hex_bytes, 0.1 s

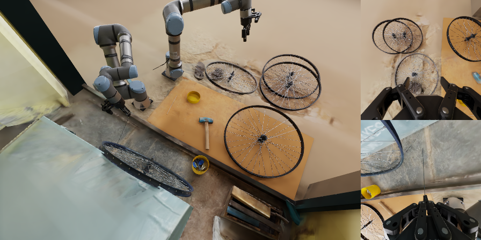R -351 986 624, 23 97 -4, -70 20 68, 1. L 513 813 1212, 31 94 -15, -44 0 -90, 87. Camera 1251, 0 86 51, 100 0 0

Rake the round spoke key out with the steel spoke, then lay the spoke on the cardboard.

8F990180E8C18A4973FF680080080080080080000C
